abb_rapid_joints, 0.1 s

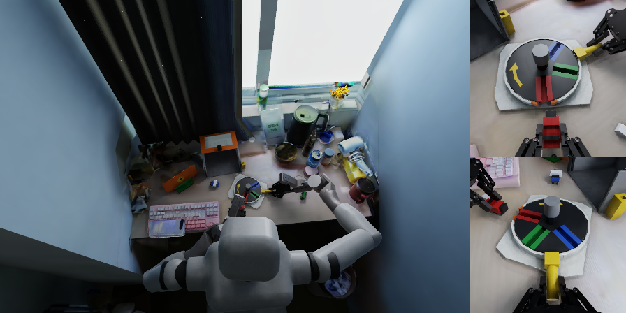R joints 39 56 -63 -77 35 -6 54, 427 -161 20, 12 81 -57, 99 -15 0, 15. L joints -3 30 56 -126 -49 45 49, 333 3 42, 65 -37 -67, -49 -87 0, 23. Camera -105 27 1335, 50 -1 -87, -5 -100 -2
T_ROB_R: MoveAbsJ [39.1,55.6,-63.4,-76.6,35.1,-6.1,54.1], vmax, fine, tool0;
T_ROB_R: g_MoveTo 15.5;
T_ROB_L: MoveAbsJ [-2.9,29.9,56.3,-126.2,-49.2,45.2,49.1], vmax, fine, tool0;
T_ROB_L: g_MoveTo 22.7;

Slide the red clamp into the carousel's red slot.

T_ROB_R: g_MoveTo 0.0;
T_ROB_L: MoveAbsJ [-2.6,26.5,54.7,-124.2,-50.0,45.4,52.0], vmax, fine, tool0;
T_ROB_L: g_MoveTo 12.5;
